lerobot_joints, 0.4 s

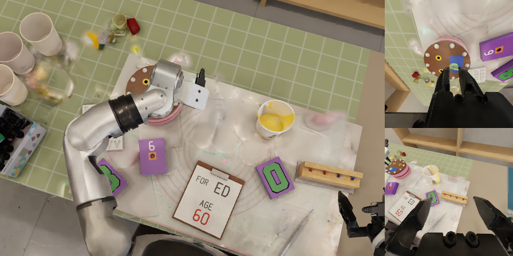R joints 39 -81 -77 -19 85 65 29, 235 -271 213, 71 32 -63, 38 -92 -4, 81. L joints -93 54 -75 9 7 48 -92, 332 164 109, 8 16 -98, -100 -2 -8, 16. Camera 78 9 924, 24 8 -97, 31 -95 0
{"right_j1.pos": 39.3, "right_j2.pos": -81.4, "right_j3.pos": -76.5, "right_j4.pos": -18.7, "right_j5.pos": 85.0, "right_j6.pos": 65.2, "right_j7.pos": 28.5, "right_grip.pos": 100, "left_j1.pos": -92.9, "left_j2.pos": 53.5, "left_j3.pos": -75.3, "left_j4.pos": 8.8, "left_j5.pos": 6.8, "left_j6.pos": 47.6, "left_j7.pos": -92.0, "left_grip.pos": 19}

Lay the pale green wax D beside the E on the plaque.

{"right_j1.pos": 39.3, "right_j2.pos": -81.4, "right_j3.pos": -76.5, "right_j4.pos": -18.7, "right_j5.pos": 85.0, "right_j6.pos": 65.2, "right_j7.pos": 28.5, "right_grip.pos": 100, "left_j1.pos": -95.2, "left_j2.pos": 51.0, "left_j3.pos": -85.1, "left_j4.pos": 15.6, "left_j5.pos": 2.7, "left_j6.pos": 48.3, "left_j7.pos": -91.8, "left_grip.pos": 0}
